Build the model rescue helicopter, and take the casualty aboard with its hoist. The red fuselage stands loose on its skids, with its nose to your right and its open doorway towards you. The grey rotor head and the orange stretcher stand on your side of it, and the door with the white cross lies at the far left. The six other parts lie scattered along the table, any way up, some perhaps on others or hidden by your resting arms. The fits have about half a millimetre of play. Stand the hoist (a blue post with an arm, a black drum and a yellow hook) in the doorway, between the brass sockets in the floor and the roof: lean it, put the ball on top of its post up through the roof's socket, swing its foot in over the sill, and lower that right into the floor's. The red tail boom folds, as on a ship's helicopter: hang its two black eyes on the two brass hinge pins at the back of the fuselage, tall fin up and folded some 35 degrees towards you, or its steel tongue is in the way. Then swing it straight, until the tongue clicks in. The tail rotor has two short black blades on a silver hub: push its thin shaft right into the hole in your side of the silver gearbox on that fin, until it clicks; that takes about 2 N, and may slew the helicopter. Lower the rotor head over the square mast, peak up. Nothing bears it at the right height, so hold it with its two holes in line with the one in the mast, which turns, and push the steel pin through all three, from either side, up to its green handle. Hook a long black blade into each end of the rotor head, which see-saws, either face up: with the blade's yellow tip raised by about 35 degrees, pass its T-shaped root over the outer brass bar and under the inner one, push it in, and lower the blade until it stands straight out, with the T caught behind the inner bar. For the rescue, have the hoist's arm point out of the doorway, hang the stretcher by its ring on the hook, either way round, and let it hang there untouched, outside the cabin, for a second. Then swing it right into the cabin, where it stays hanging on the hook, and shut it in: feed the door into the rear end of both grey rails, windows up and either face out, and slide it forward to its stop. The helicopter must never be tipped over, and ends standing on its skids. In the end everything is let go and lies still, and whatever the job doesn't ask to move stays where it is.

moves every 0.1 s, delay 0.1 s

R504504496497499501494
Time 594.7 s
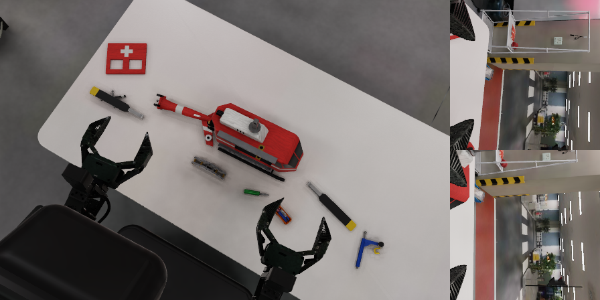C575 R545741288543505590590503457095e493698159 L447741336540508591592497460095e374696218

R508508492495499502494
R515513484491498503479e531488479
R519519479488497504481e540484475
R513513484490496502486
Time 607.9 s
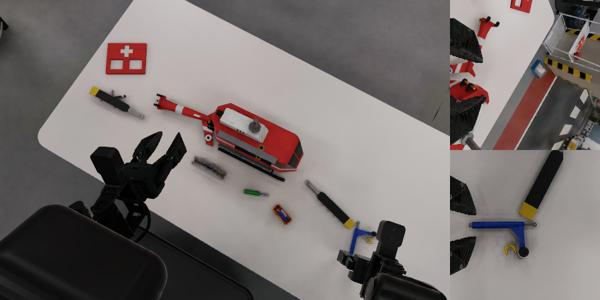C575 R582793257503597526595505469030e550690180 L469739324535544583590461483046e380697217

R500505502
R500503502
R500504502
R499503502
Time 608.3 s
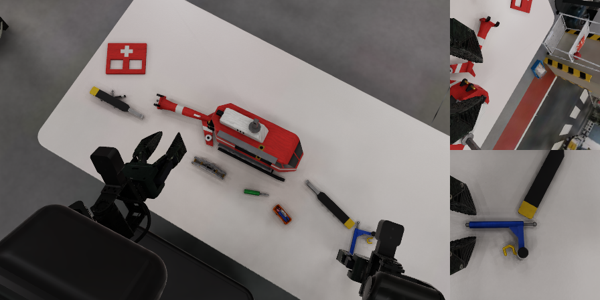C575 R582794257503597526595505469030e549690181 L469739324535544583590461483046e380697217

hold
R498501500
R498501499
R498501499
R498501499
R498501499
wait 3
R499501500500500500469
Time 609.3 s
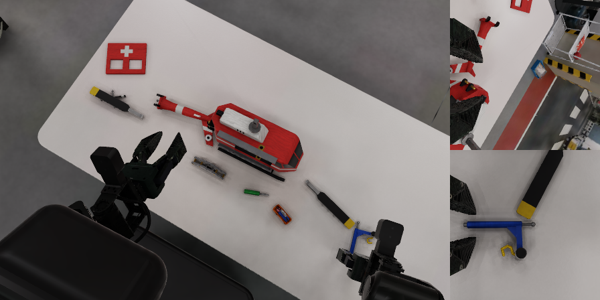C575 R582794258503596526595505469031e549690182 L469739324535544583590461483046e380697217

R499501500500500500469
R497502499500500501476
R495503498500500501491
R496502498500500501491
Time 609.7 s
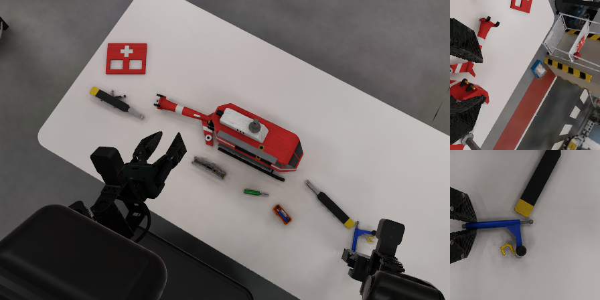C575 R583794258504596527595504469010e549690182 L469739324535544583590461483046e380697217

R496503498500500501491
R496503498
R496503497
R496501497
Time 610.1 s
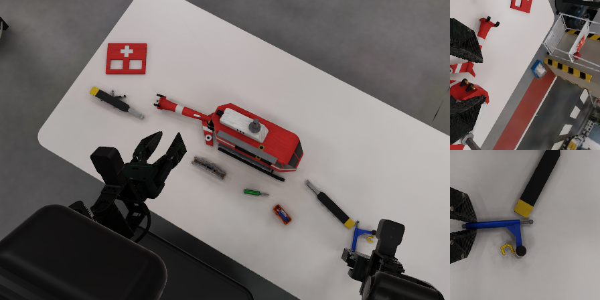C575 R583794258504596527595504469010e549690181 L469739324535544583590461483046e380697217

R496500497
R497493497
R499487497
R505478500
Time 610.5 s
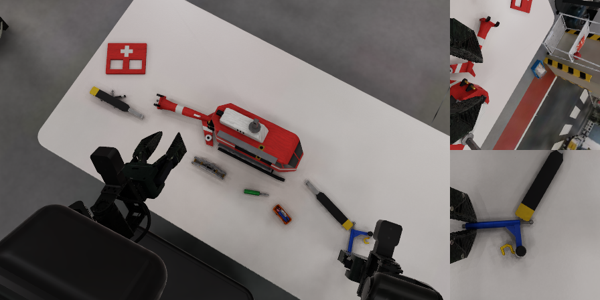C575 R580792257502596526595506470010e549690180 L469739324535544583590461483046e380697217

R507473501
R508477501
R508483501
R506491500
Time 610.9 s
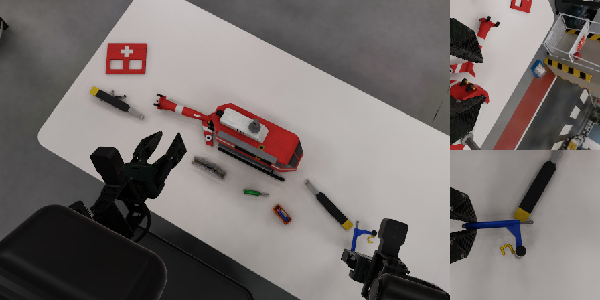C575 R580785257502596526595506470010e550688178 L469739324535544583590461483046e380697217

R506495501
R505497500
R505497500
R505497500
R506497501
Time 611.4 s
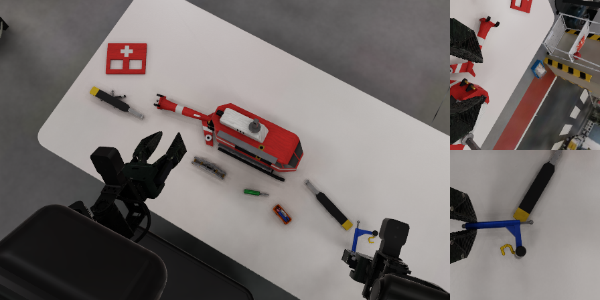C575 R580784257503596527595506470010e550688178 L469739324535544583590461483046e380697217

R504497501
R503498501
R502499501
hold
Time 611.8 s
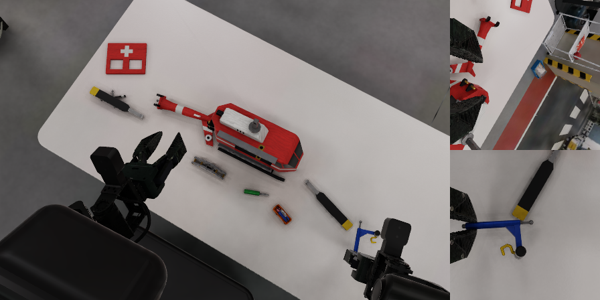C575 R581783258503596527595505469010e550688178 L469739324535544583590461483046e380697217

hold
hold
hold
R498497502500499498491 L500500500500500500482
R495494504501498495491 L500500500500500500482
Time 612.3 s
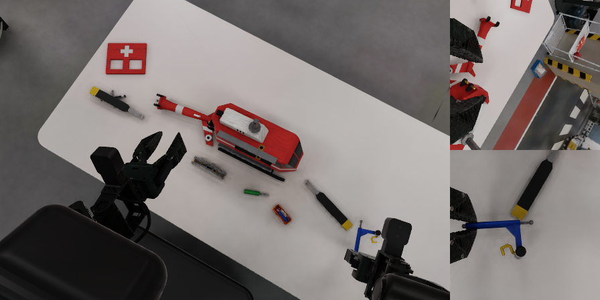C575 R582783258505596527595504470010e549688177 L469739324535544583590461483043e379698218

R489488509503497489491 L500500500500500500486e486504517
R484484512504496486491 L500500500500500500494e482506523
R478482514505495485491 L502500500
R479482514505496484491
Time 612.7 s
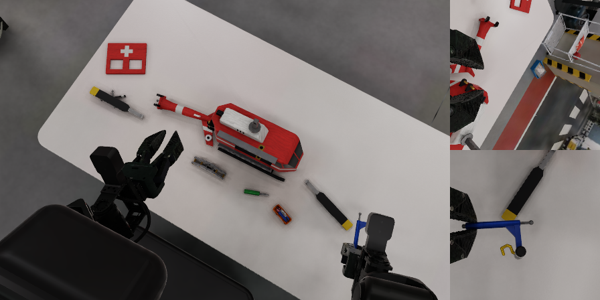C575 R579776263523592532596485474010e545691173 L470738324535543583590461483029e375699222

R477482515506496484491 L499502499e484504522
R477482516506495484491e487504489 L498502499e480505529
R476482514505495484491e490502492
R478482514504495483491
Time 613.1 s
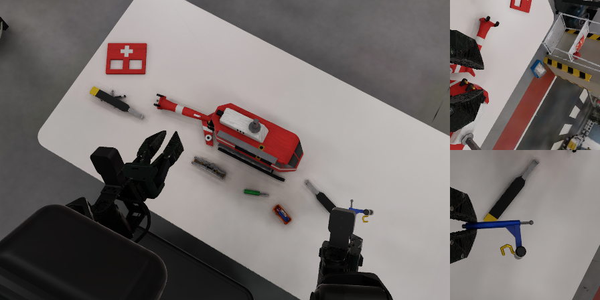C575 R573767269543580541590463478010e538693169 L470739324535544583590461483028e372700227

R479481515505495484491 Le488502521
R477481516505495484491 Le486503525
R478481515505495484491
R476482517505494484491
